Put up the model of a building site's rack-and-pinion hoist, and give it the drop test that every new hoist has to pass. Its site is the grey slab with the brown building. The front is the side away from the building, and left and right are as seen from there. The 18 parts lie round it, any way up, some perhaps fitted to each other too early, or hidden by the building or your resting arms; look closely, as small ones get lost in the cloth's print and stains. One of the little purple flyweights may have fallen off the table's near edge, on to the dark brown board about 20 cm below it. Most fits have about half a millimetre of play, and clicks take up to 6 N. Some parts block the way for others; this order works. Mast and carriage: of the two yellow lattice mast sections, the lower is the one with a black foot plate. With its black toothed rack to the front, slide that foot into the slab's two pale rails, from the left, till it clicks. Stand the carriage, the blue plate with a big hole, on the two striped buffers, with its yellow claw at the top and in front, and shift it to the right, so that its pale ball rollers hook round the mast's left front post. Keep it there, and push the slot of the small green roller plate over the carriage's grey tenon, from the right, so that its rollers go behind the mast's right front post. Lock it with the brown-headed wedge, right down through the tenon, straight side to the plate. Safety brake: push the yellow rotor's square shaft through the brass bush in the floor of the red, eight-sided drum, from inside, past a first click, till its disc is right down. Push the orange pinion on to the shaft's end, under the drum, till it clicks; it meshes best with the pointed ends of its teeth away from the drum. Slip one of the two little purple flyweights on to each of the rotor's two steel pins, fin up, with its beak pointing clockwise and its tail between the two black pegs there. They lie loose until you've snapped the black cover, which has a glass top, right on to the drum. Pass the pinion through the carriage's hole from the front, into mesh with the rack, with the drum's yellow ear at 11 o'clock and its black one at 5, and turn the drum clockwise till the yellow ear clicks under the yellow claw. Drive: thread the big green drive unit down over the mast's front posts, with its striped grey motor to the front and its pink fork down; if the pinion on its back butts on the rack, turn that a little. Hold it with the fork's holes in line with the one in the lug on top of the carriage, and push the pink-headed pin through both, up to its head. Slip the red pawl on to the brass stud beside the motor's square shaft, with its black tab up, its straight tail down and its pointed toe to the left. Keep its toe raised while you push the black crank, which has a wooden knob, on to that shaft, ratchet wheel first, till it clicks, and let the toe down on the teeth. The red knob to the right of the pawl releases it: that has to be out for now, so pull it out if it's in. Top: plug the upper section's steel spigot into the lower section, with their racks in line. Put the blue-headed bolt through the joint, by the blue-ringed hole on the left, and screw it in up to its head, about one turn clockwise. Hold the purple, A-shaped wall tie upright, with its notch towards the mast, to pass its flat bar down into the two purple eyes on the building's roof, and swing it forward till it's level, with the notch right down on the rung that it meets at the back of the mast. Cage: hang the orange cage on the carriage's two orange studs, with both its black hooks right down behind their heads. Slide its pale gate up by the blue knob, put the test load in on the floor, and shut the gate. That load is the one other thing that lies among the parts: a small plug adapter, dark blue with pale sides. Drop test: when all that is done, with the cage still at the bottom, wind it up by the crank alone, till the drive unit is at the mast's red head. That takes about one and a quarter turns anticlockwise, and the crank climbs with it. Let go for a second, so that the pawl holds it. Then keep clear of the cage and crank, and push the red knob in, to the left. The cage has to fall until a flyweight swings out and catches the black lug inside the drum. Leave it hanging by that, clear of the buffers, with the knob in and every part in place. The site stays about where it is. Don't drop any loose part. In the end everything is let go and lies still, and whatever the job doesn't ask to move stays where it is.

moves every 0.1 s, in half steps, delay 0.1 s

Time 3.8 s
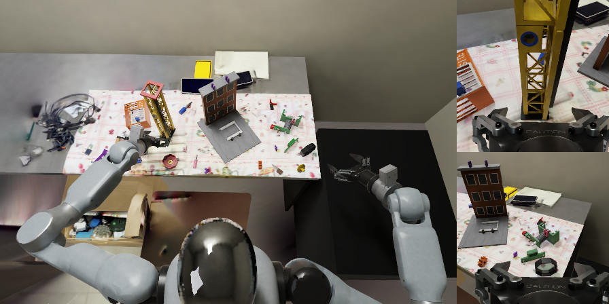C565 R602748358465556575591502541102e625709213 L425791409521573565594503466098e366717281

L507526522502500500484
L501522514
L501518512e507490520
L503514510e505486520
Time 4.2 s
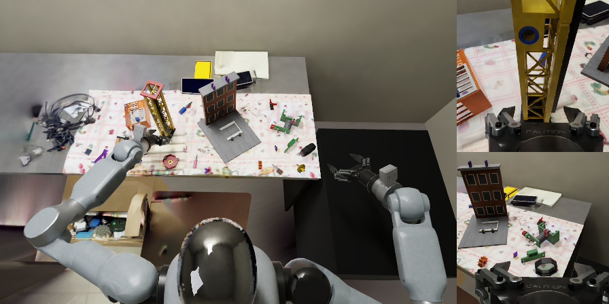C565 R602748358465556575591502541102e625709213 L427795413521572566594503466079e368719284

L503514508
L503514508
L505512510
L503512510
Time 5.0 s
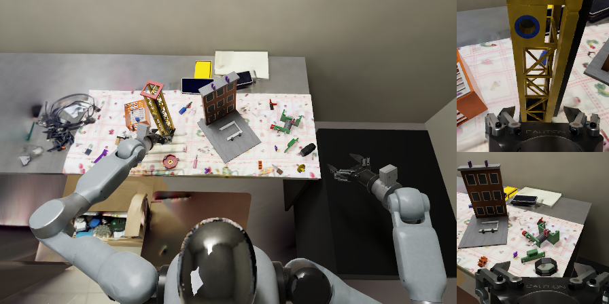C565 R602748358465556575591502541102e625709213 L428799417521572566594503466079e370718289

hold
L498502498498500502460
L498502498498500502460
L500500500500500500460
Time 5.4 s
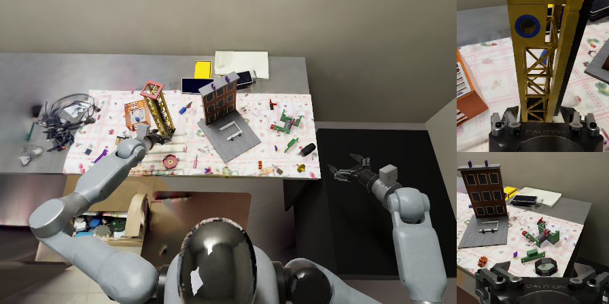C565 R602748358465556575591502541102e625709213 L428799416521573566594504466062e370717289

L502500500500500500460
L502500500500500500460
L500500500500500500460
hold
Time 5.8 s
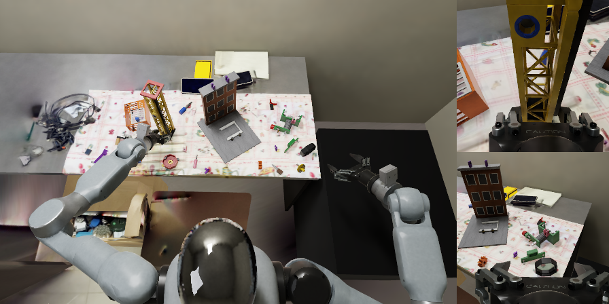C565 R602748358465556575591502541102e625709213 L428799416521573566594504466056e370717289

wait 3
L504478500
L506458500500502500490
L536456498504512498490
L562458500506520496490
L552474497504516498490e503482512
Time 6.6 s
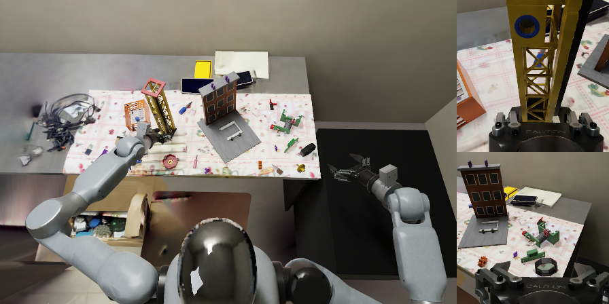C565 R602748358465556575591502541102e625709213 L431795415524573564592504461056e370715289

L552480499504516498490e505480518
L564482498504520498490
L552484501504514498490
L552484501504514498490
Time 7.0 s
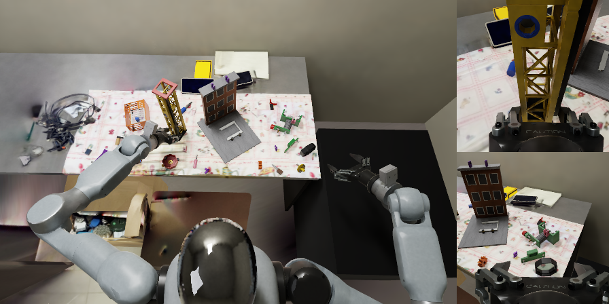C565 R602748358465556575591502541102e625709213 L443793413533572561587503450056e371713292

L562488498502520500490
L554486500502516498490e514484525
L552488503504516498490e514482527
L558494500504520500490
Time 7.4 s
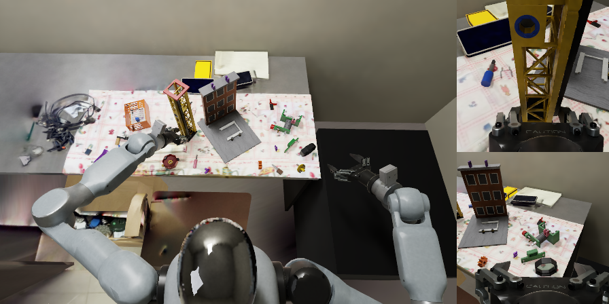C565 R602748358465556575591502541102e625709213 L454792411540572557580503440056e374712297

L552496499502516500490
L550494501502514500490
L558494500502518500490
L554494498502516498490
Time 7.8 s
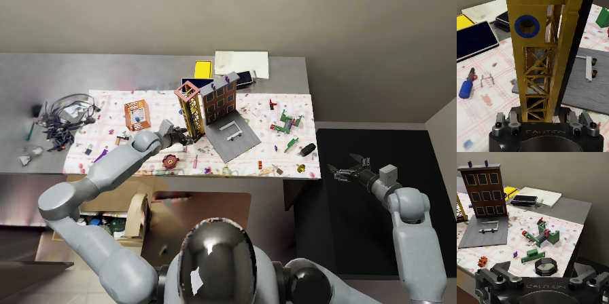C565 R602748358465556575591502541102e625709213 L464794410546572551572503431056e377711301

L546494499502514500490
L542498499502514502490e520484527
L552496497502516500490e522484529
L530494500502510498490
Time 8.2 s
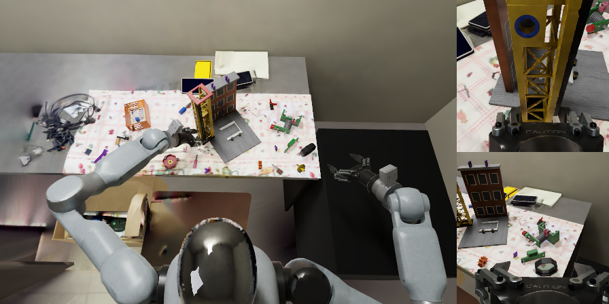C565 R602748358465556575591502541102e625709213 L475795408551573546564503423056e381710306

L518494503502506500490
L522494501502508500490
L530492496502510500490
L524492500502506500490
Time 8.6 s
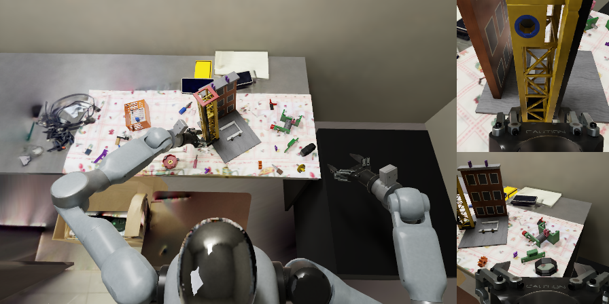C565 R602748358465556575591502541102e625709213 L479796406554573542559503419056e383710309

L516492503502504500490
L516492501502506500490e509486511
L516492501502506500490e509484511
L518490503502506498490
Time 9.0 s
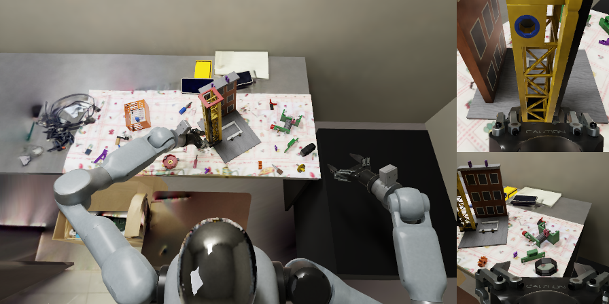C565 R602748358465556575591502541102e625709213 L482797405555574540556504417056e385709311

L516492501
L508490505
L504490506
L504490506
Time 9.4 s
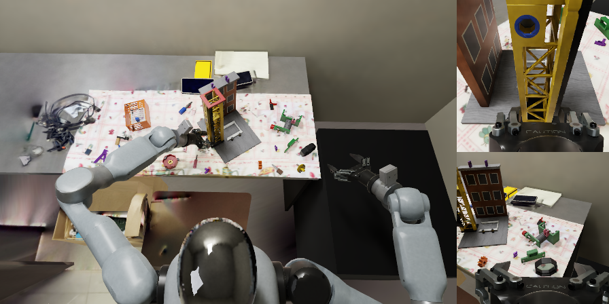C565 R602748358465556575591502541102e625709213 L484797405556573539554503416056e386708312

L504490506
L504490506
L504492504
L502492504
L502494504
L502496502
L502496502
L502496502
L502496502
L502496502
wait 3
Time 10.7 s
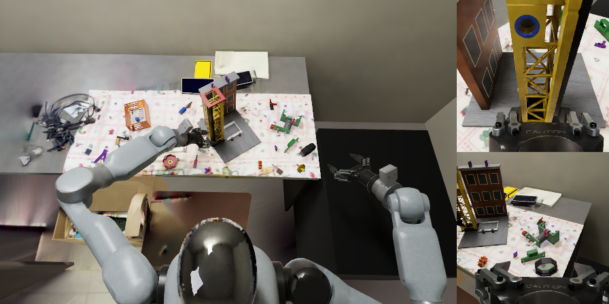C565 R602748358465556575591502541102e625709213 L485796405556573539554504416056e386708312

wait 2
L502506502
L504510504
L504516502
L502512500
L498508498
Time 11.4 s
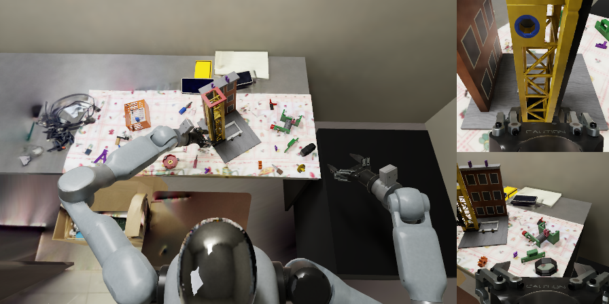C565 R602748358465556575591502541102e625709213 L486797406557572539554504416056e387709313

L498506498
L498506498
L498506498
L498506498
L498506498
L498504498
hold
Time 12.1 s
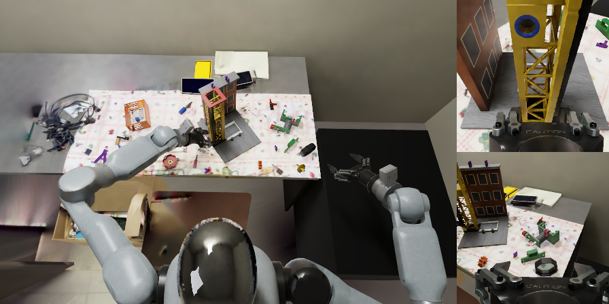C565 R602748358465556575591502541102e625709213 L486797406556573539554504416056e387709313

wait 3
L500500500
hold
L506500504
L510500505
L510500505
L508500505
L511500507
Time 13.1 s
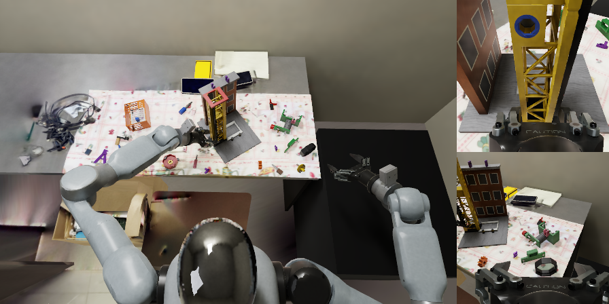C565 R602748358465556575591502541102e625709213 L487797407556573539554504416056e388709314

L511500507
L506500504
hold
hold
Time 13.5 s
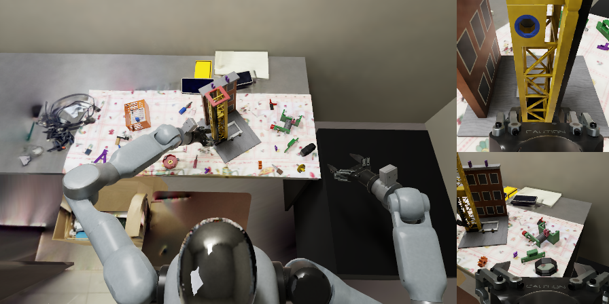C565 R602748358465556575591502541102e625709213 L489797408556573539554504416056e390709315

hold
L513500509
L525500516
L529500520
L529500520
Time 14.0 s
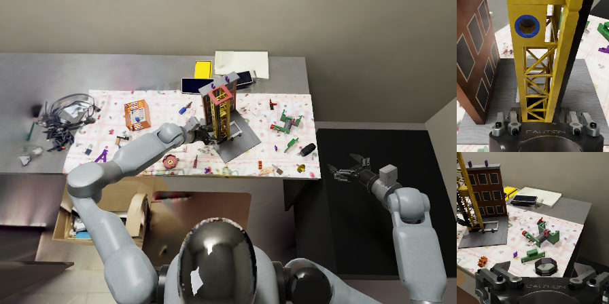C565 R602748358465556575591502541102e625709213 L492797410556573539554504416056e393710317

L529500520
L529500520
L527500518
L523500517
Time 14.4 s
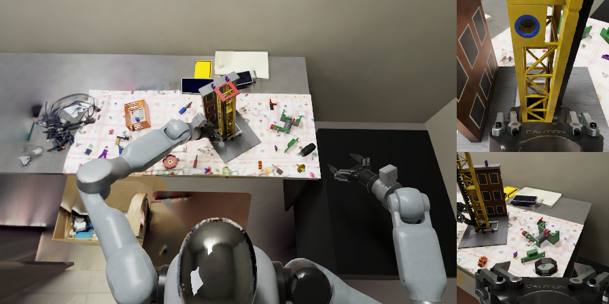C565 R602748358465556575591502541102e625709213 L498797414556573539554504416056e398711321

L517500513
L509498507e513490509
L506498506e511488507
L511500507
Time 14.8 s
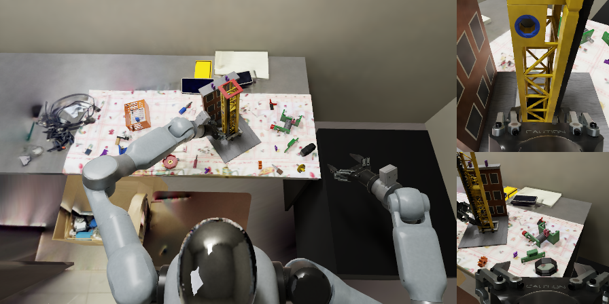C565 R602748358465556575591502541102e625709213 L501797416556573539554503416056e402711323

L513500509
L508498505
L506498506
L509498507
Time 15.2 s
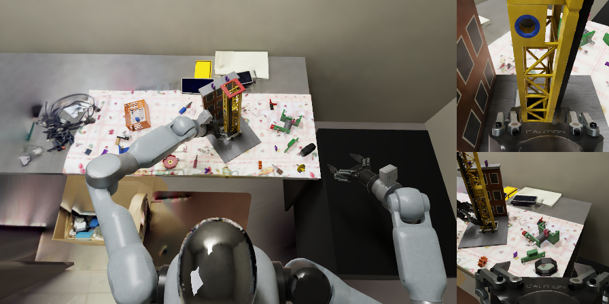C565 R602748358465556575591502541102e625709213 L503797417556573539554504416056e404710324

L506500506
L504500504
L504498504
L504498504
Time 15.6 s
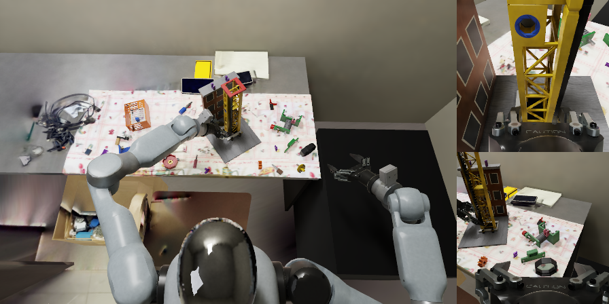C565 R602748358465556575591502541102e625709213 L504797418556573539554503416056e404710325

L504500504
L504500504
L504500504
L504498504
L504498504
L504500504
L504500504
L504498504
L504498504
L502500502500500500514
L500500500500500500512
L500500500500500500510
L496504498
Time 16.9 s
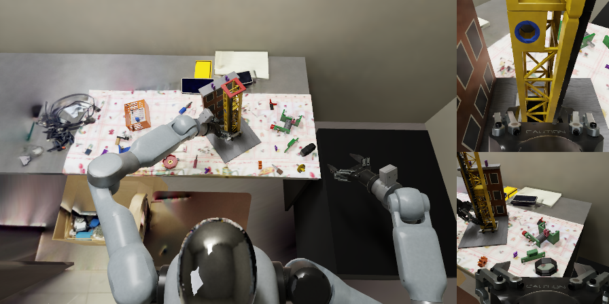C565 R602748358465556575591502541102e625709213 L504797418557572539554504416065e405710325

L496504498
L496504496
L496504498
L496504498
L496504496
L496504496
L498504496
L496504498
L496504498
L496504498
L496504498
L479484485500500500512
L464464476500500500512
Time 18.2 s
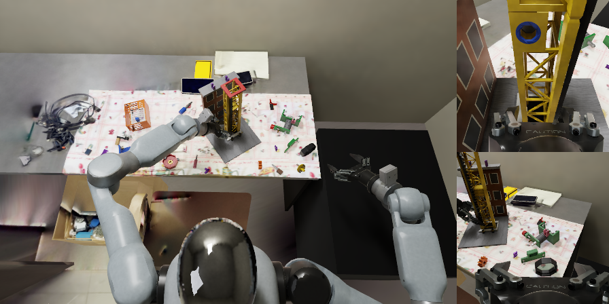C565 R602748358465556575591502541102e625709213 L504796418557572539554503416068e403710324

L456454473500500502508
L464452468
L478444475505502490500
L489438485511500481500
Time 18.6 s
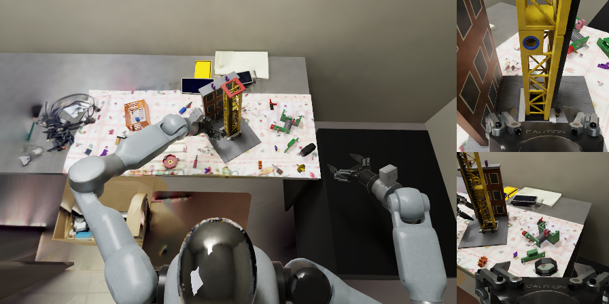C565 R602748358465556575591502541102e625709213 L496786413557571540554504416077e394704319

L497436490514500475500e456498465
L506430494518502471500
L502434494518500471500
L502432494518500469500
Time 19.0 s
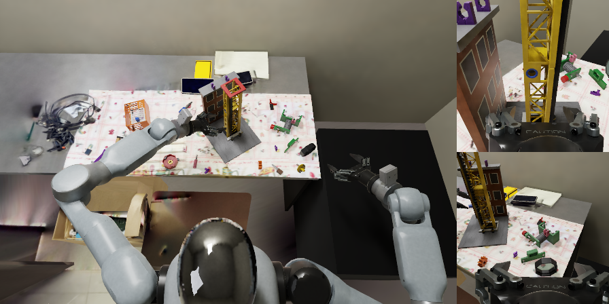C565 R602748358465556575591502541102e625709213 L495770413570553548555504416077e385704312

L504430496518500469500
L504430498518500469500
L504430496518502469500
L502432498518502471500
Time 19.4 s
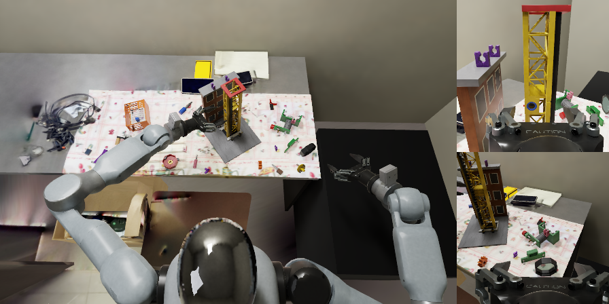C565 R602748358465556575591502541102e625709213 L496754413579528554555503417077e380708306

L502432500518500471500
L502430500518498469500
L498464500509500483500
L498496498
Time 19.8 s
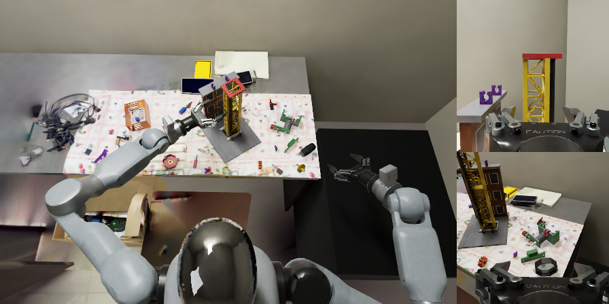C565 R602748358465556575591502541102e625709213 L497739413583504556556503417077e380712304

hold
hold
hold
L513504509
L523504517
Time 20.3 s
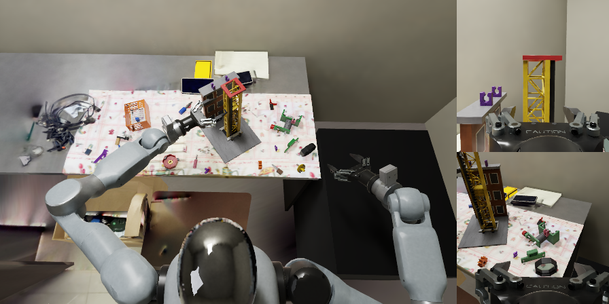C565 R602748358465556575591502541102e625709213 L497739413583503556556503417077e380713305

L527502516502500498500
L513500511
L511504509
L513504509
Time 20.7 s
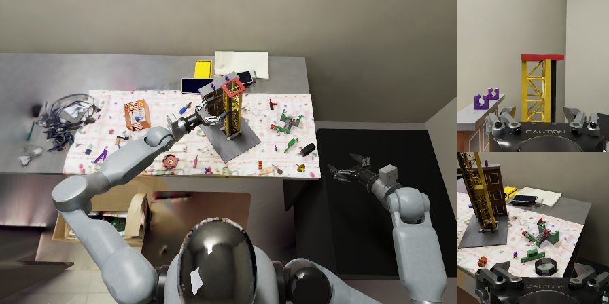C565 R602748358465556575591502541102e625709213 L501739416583502556556503417077e383714308

L514502507
L511502509
L511502509
L513502509
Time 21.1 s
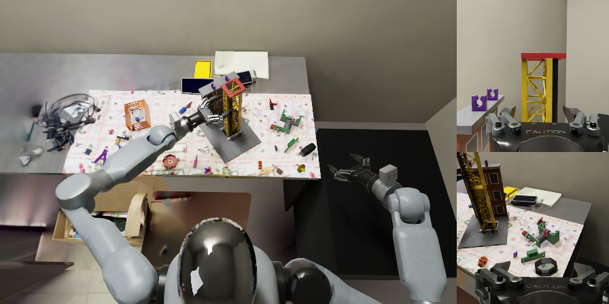C565 R602748358465556575591502541102e625709213 L503739417583502556556503417077e385715310

L509502507
L504502504
hold
hold
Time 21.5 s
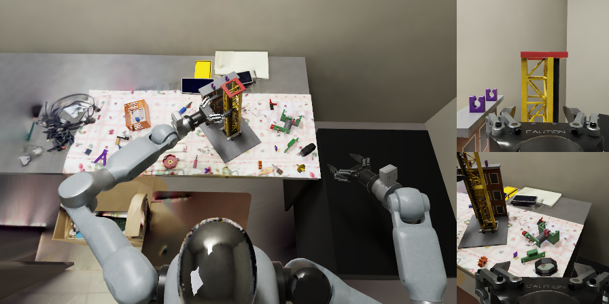C565 R602748358465556575591502541102e625709213 L505740418583502556556503417077e386715311

hold
L500500500500500500460
L500500500500500500460
L500500500500500500460
L500500500500500500460
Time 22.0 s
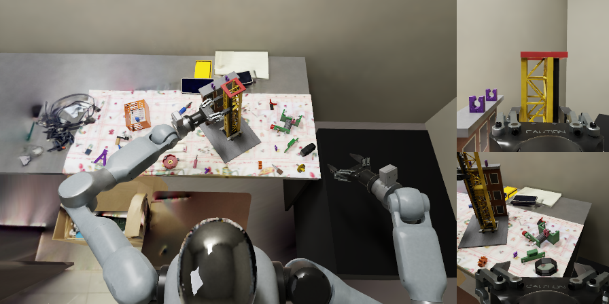C565 R602748358465556575591502541102e625709213 L505740418583502556556503417056e386715311

L500500500500500500460
L500500500500500500460
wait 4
L500494500
L500486500
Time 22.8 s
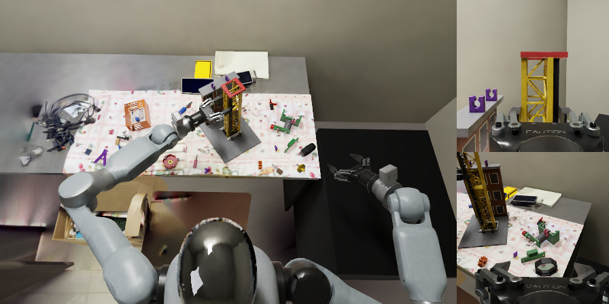C565 R602748358465556575591502541102e625709213 L505740418583502556556503417056e386715311

L500476500
L500468500
L502462500
L502462498
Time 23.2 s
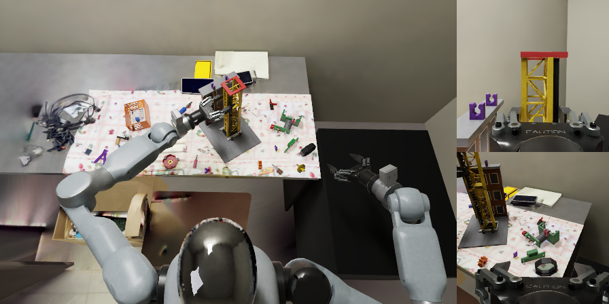C565 R602748358465556575591502541102e625709213 L505736418583503556556503417056e385713311

L500462498
L500462498
L500474500
L500486500
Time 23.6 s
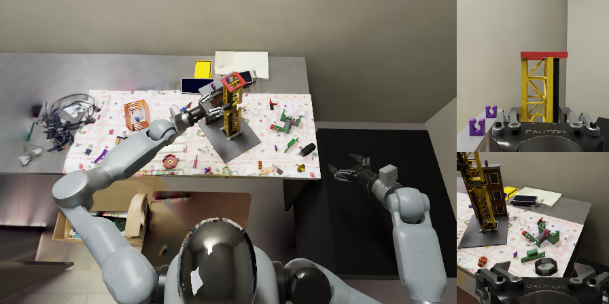C565 R602748358465556575591502541102e625709213 L505731418583502556556503417056e385711310

L500494500
L500494500
L500494500
L500494500
L500496500
hold
